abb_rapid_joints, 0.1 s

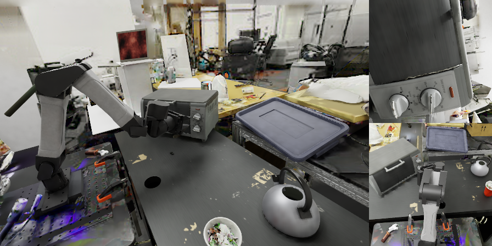R joints -14 113 55 40 -49 -90, 519 -30 157, 79 58 -21, 30 -8 95, 34. Camera 208 -643 475, 39 82 -43, 88 -47 -10
MoveAbsJ [-14.4,112.7,54.6,39.8,-49.3,-90.2], vmax, fine, tool0;
g_MoveTo 33.8;

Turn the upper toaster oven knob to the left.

Stop;
